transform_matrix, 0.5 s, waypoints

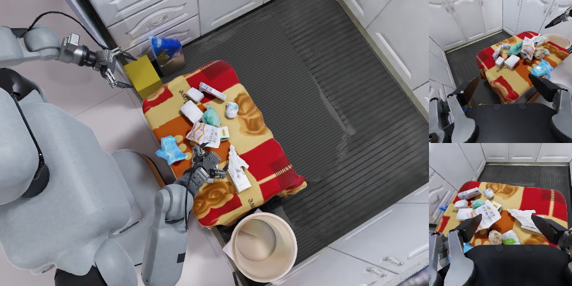R 368 -62 685, 63 27 -73, 26 -96 -13, 100. L 251 330 728, 65 -43 -62, -55 -83 0, 100. Camera 269 -211 1700, 10 18 -98, 87 -50 0
right matrix: 0.728 0.263 0.633 0.368 0.111 -0.956 0.270 -0.062 0.677 -0.126 -0.725 0.685; gripper: 0.100
left matrix: 0.519 -0.554 0.651 0.251 -0.344 -0.832 -0.434 0.330 0.782 0.001 -0.623 0.728; gripper: 0.100

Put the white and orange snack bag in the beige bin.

right matrix: 0.751 0.327 0.573 0.377 0.171 -0.935 0.309 0.024 0.637 -0.134 -0.759 0.673
left matrix: 0.518 -0.552 0.654 0.252 -0.341 -0.834 -0.433 0.330 0.785 0.001 -0.620 0.728
